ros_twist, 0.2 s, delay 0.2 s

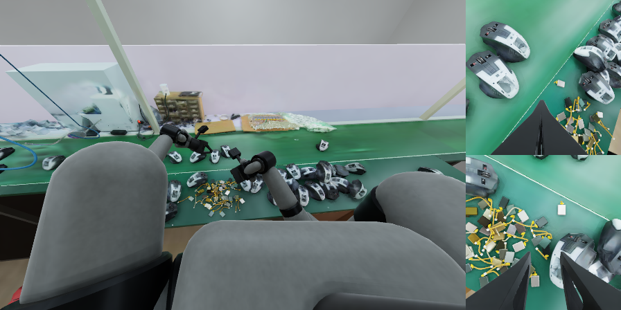R 433 36 121, 43 28 -86, 56 -83 1, 35. L 575 182 139, 25 -67 -70, -64 -65 40, 0. Base. Camera 64 61 636, 70 0 -72, 1 -100 1

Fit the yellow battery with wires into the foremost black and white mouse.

right_twist: {linear: {x: 0.000, y: 0.000, z: 0.000}, angular: {x: 0.00, y: 0.00, z: 0.00}}
right_gripper: {position: 0.034}
left_twist: {linear: {x: 0.000, y: 0.000, z: 0.000}, angular: {x: 0.00, y: 0.00, z: 0.00}}
left_gripper: {position: 0.000}
cmd_vel: {linear: {x: 0.049, y: 0.011}, angular: {z: -0.01}}
